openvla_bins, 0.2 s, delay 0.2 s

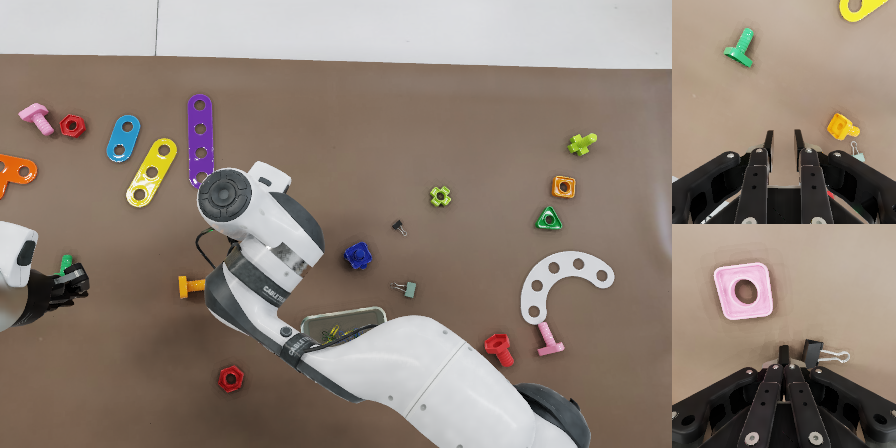R -141 14 874, -1 15 99, 95 -30 6, 0. L -409 111 676, -3 15 99, 85 -51 10, 22. Camera 883, 3 -15 -99

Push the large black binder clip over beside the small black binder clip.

137 125 129 127 128 131 0 128 128 128 128 128 128 65
